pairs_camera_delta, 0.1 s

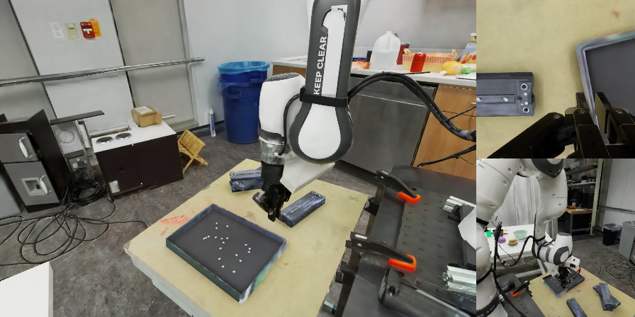R 93 145 639, 2 88 47, -77 31 -55, 15. Camera 398, -4 -88 -47

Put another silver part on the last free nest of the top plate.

position x=-58 y=+30 z=-43 rotation rx=-0.2 ry=+0.7 rz=-1.1 grip=+1
